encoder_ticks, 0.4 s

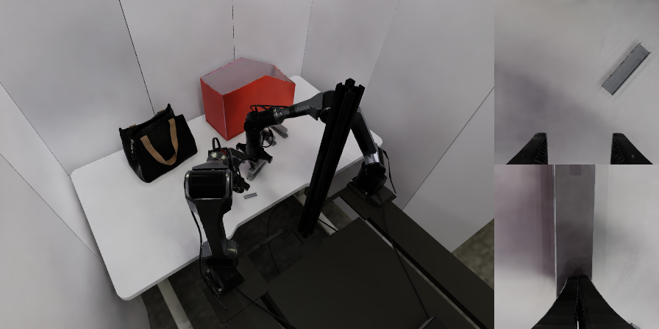R joints 43 124 -91 0 64 111, 285 -2 60, -3 -1 -100, -91 -42 3, 0. L joints -34 87 -42 -10 36 39, 225 128 87, 9 -22 -97, -91 -42 1, 36. Camera -331 437 992, 53 -35 -78, -55 -84 0
2539,3464,1014,2050,2773,3315,0,1660,3038,1568,1929,2458,2491,36

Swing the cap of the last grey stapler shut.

2548,3474,1033,2044,2742,3327,0,1660,3038,1568,1929,2458,2491,36
